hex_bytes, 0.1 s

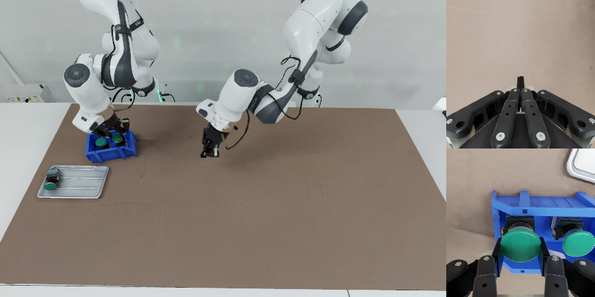R -403 774 628, -3 99 16, -97 1 -25, 39. L -57 746 524, -36 93 -8, -24 -1 97, 0. Camera 881, 1 80 60, 100 -1 0

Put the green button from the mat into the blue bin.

8097FD824800800800FED800800800800800800FFA
